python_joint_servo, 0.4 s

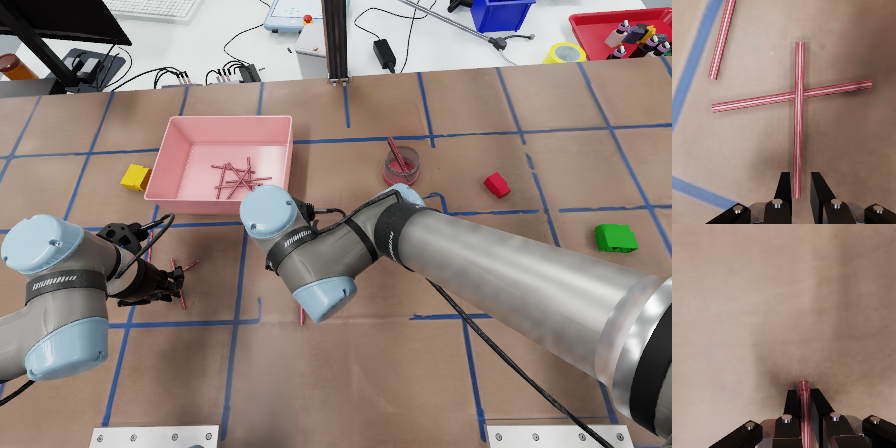R joints 126 -58 101 -133 -91 36, 417 93 13, 0 0 -100, 0 -100 0, 11. L joints -69 -88 -141 -40 90 -3, 368 370 45, 0 0 -100, 41 -91 0, 15. Camera 221 -17 704, 41 4 -91, -2 -100 -5
right.servo_j([2.201, -1.019, 1.759, -2.319, -1.584, 0.626])
right.gripper.move(0.011)
left.servo_j([-1.211, -1.535, -2.463, -0.707, 1.571, -0.058])
left.gripper.move(0.015)

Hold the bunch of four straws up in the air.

right.servo_j([2.197, -1.048, 1.761, -2.292, -1.584, 0.622])
right.gripper.move(0.004)
left.servo_j([-1.210, -1.611, -2.488, -0.605, 1.571, -0.057])
